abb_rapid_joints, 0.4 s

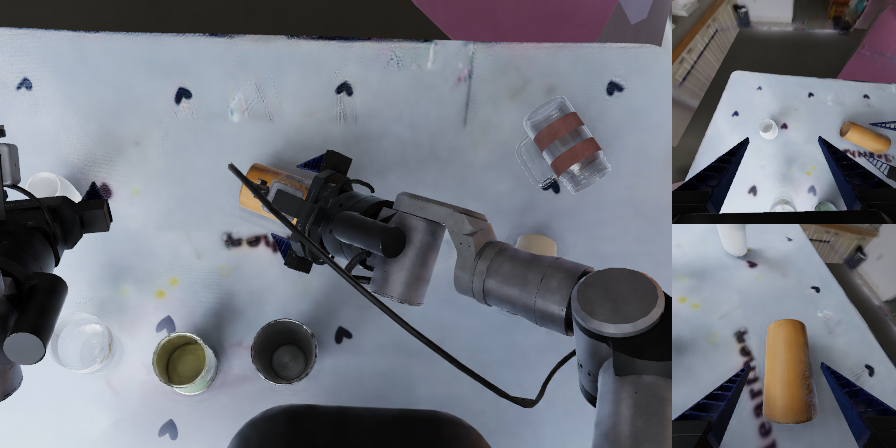R joints -69 -29 87 -71 -49 18 -85, 480 65 51, 41 61 -68, 91 -33 26, 102. L joints -50 99 -66 -137 24 55 -5, 420 335 242, 73 10 -67, 13 -99 0, 103. Camera 118 -13 1130, 29 1 -96, 3 -100 0
T_ROB_R: MoveAbsJ [-69.3,-29.4,87.2,-70.7,-49.2,17.7,-84.6], vmax, fine, tool0;
T_ROB_R: g_MoveTo 102.2;
T_ROB_L: MoveAbsJ [-50.3,98.9,-65.7,-136.6,24.0,55.5,-4.9], vmax, fine, tool0;
T_ROB_L: g_MoveTo 102.7;

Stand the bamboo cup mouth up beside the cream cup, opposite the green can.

T_ROB_R: MoveAbsJ [-70.7,-25.1,91.7,-62.1,-55.3,12.7,-87.7], vmax, fine, tool0;
T_ROB_R: g_MoveTo 62.6;
T_ROB_L: g_MoveTo 103.2;
